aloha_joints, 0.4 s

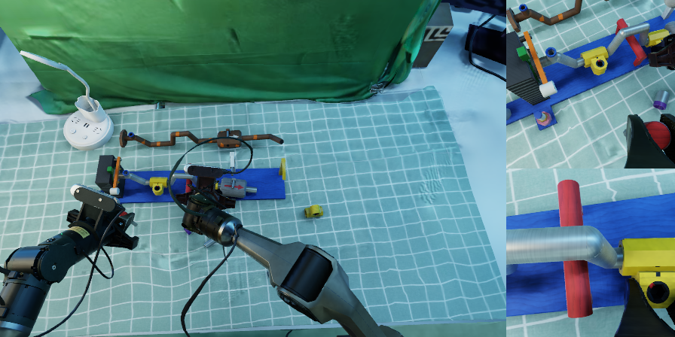R joints 55 131 -103 -33 49 78, 390 66 33, 52 1 -85, -12 -99 -8, 24. L joints -9 60 -47 -18 42 27, 285 224 191, 58 -27 -77, -42 -91 0, 18. Camera 48 -27 902, 43 -3 -90, -3 -100 2
[-0.157, 1.045, -0.825, -0.315, 0.727, 0.478, 0.18, 0.958, 2.282, -1.791, -0.582, 0.855, 1.364, 0.24]

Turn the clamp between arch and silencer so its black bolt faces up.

[-0.157, 1.045, -0.825, -0.315, 0.727, 0.478, 0.02, 0.933, 2.292, -1.855, -0.460, 0.904, 1.243, 0.11]
